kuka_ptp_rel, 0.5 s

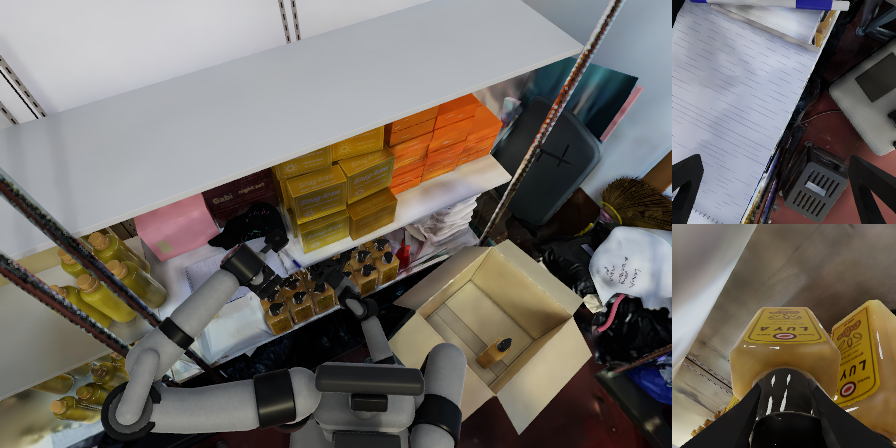R joints 22 -1 -30 -116 33 25 -12, 457 158 314, 66 75 7, 52 -39 -76, 25. L joints -90 98 -54 -141 75 82 -25, 277 263 552, 28 1 -96, -61 -77 -19, 89. Camera -130 47 1441, 54 3 -84, 5 -100 0

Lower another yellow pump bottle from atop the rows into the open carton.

R: PTP_REL {A1 -1.06, A2 2.10, A3 4.29, A4 -2.48, A5 4.59, A6 5.25, A7 -2.54}
R: GRIP(0.0)
